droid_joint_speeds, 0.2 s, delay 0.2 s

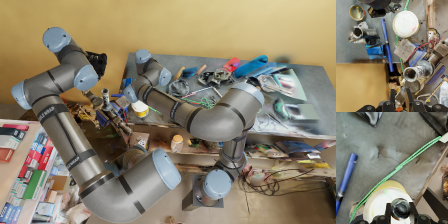R joints -40 -106 -93 -71 90 111, 479 122 184, 0 0 -100, -88 -48 0, 28. L joints -49 -62 -102 -90 75 133, 396 323 431, 37 -3 -93, -93 7 -37, 18. Camera -167 -18 1088, 51 1 -86, 6 -100 2

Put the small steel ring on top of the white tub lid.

[0.01, -0.09, -0.02, 0.11, 0.00, 0.01, 1.00, 0.01, 0.00, 0.00, 0.00, 0.00, 0.00, 0.80]
